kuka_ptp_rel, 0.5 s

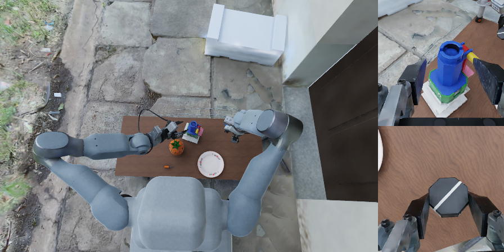R joints 57 69 -146 97 93 -22 -21, 405 -316 264, -8 -8 -99, 89 -45 -4, 44. L joints -44 -37 110 -126 -86 -6 -16, 432 1 423, 50 -69 -52, -80 -60 2, 54. Camera 70 -38 1529, 31 1 -95, 3 -100 0

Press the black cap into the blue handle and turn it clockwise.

R: PTP_REL {A1 4.94, A2 -2.31, A3 1.17, A4 2.76, A5 -2.22, A6 4.69, A7 -3.17}
R: GRIP(32.5)
L: PTP_REL {A1 4.93, A2 3.31, A3 2.85, A4 3.70, A5 9.92, A6 -10.27, A7 4.51}
L: GRIP(54.7)
